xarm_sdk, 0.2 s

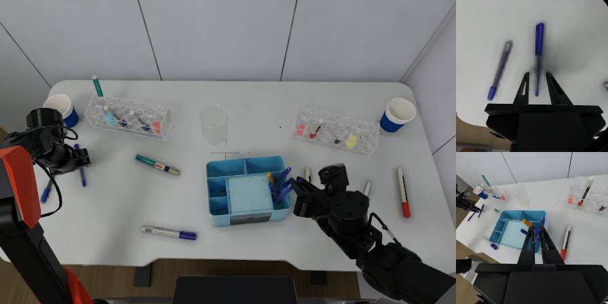R 275 -148 171, 80 44 -40, 34 -89 -29, 9. L 377 423 16, 25 9 -97, 37 -93 1, 32. Camera 5 -5 853, 45 1 -89, 1 -100 -1
right.set_servo_cartesian([275.0, -148.5, 171.2, -144.5, -60.2, -10.8])
right.set_gripper_position(80)
left.set_servo_cartesian([377.1, 423.4, 15.9, 179.3, -15.1, 21.7])
left.set_gripper_position(269)

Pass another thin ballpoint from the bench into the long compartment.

right.set_servo_cartesian([273.4, -144.4, 138.7, -146.5, -59.5, -9.0])
right.set_gripper_position(0)
left.set_servo_cartesian([376.7, 424.1, 10.0, 179.4, -15.1, 21.2])
left.set_gripper_position(0)
